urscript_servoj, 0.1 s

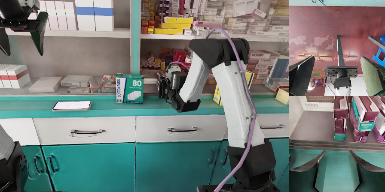R joints 15 127 53 70 10 0, 532 -163 51, 99 7 -7, 7 -100 0, 40. L joints 12 86 110 -87 6 9, 275 315 293, 45 -1 -89, 2 -100 2, 87. Camera -250 8 406, 89 -8 -44, -7 -100 3
servoj([0.2581, 2.2150, 0.9214, 1.2210, 0.1796, 0.0078]) # right
rq_move(137) # right
servoj([0.2044, 1.5045, 1.9187, -1.5261, 0.1010, 0.1573]) # left
rq_move(0) # left

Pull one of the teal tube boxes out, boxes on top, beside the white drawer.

servoj([0.2476, 2.2182, 0.9922, 1.1050, 0.1694, 0.0157]) # right
rq_move(139) # right
